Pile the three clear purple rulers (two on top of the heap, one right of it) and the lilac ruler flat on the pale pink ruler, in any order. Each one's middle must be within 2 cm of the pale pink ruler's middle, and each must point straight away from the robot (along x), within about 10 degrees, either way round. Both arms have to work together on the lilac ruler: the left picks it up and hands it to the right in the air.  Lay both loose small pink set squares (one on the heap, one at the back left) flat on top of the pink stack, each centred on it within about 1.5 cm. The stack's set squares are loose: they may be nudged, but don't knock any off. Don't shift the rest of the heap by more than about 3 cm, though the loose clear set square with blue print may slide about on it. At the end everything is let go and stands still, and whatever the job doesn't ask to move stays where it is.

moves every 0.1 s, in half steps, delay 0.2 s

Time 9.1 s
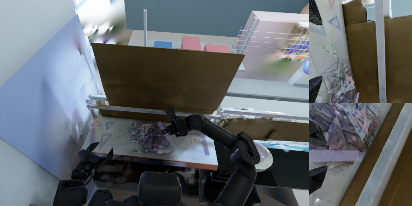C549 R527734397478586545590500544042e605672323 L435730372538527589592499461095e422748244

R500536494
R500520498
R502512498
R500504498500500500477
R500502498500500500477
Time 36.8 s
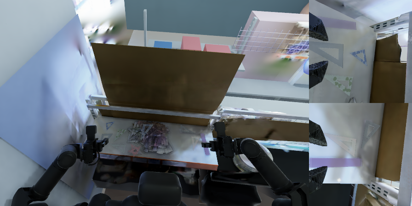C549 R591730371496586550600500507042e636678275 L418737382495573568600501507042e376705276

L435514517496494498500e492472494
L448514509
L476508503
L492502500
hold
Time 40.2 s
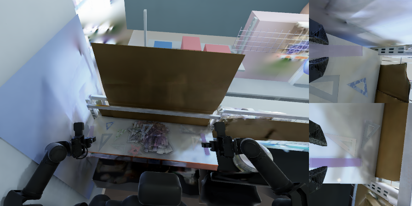C549 R591730371496586550600500507042e636678275 L400745388492577564599500512027e375700275

L522490499500504500490
L544482500500508500490
L578468500500526502490
L602462497500542502490
R490496503500490500500 L620458496502550502490
R478494505500478500500 L628460495500552502490e498438546
R470488510500470500500 L632470495500554502490e503430554
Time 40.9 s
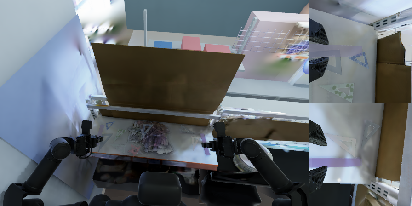C549 R591730370495587550600501509042e635678276 L418738387507577564599499490027e375695280

R466486510500466500500 L630480495500554504490
R465484512502466500500 L632490491500552504490
R465484512502466500500 L634492493500552502490
R462484510500464500500 L636498491498554502490
R460486510500464500500 L634502493500552502490
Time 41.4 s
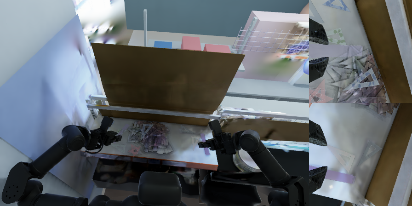C549 R582728372481587546593501537042e634677282 L454731385536576554583500444027e377679295

R460488510500466500500 L632506493500552502490e549466588
R460490508500464500500 L632510491498552502490e559478595
R460490506500464500500 L638510491498552502490
R458492504500464500500 L638510491500554502490
R458492504500464498500 L636508493500554500490
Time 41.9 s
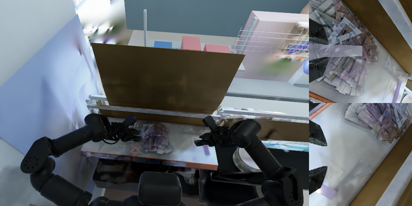C549 R573725375467587538576500565042e631676291 L489731383557576530547500412027e389668317

R458492502500464498500e493480512 L634510493498552500490e599506587
R460490504500464500500e493476510 L632510493500550502490e606516581
R468488506502464498500 L634508491498548500490
R466488506502464498500 L616506494498542500490
R466492506500466498500 L594506499500534500490
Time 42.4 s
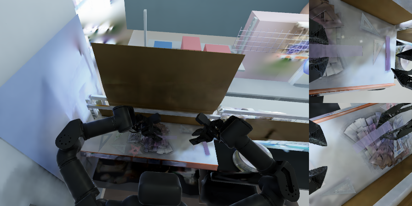C549 R563722376456586525550501587042e629674296 L524731381564577500499500400027e413666337

R474494505500474500500 L566508501500524500490e571520526
R478494505500480500500 L548508499500518502490e555522519
R490496505500490500500 L526504501500508500490
L512502499
hold
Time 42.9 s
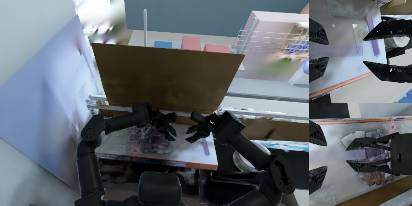C549 R556720377452587514527500596042e626672300 L543732380562577483474500404027e433668346

hold
hold
R496518502
R488536503
R486556497
R486564495
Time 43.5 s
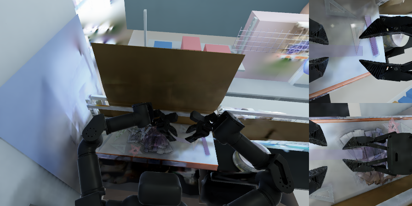C549 R555721378452586515527499596042e626672300 L544732380562577483473500404027e434669346

R492554494
R498540494
R500524496
R502516496
R502508498498500500476
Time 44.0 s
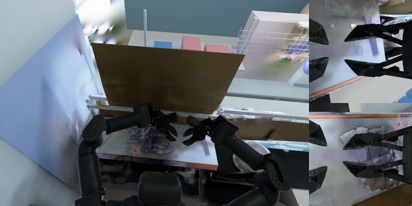C549 R553732378452587514526499596042e626676301 L544732380562577483474500404027e434669346

R502504498498500500476
R500502500500500500482
R498502498500500500492
R500502498500500500492
R500502498500500500492
